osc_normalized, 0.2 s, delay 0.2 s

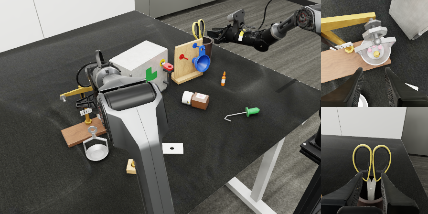R 573 -427 160, 98 13 -14, 13 -99 0, 28. L 491 154 112, 46 -21 -86, -42 -91 0, 32. Camera -143 470 685, 59 -50 -64, -65 -76 -1

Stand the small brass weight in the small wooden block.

[0.000, 0.000, 0.000, 0.000, 0.000, 0.000, 0.45, 0.000, 0.004, 0.002, 0.000, 0.000, 0.000, 0.40]
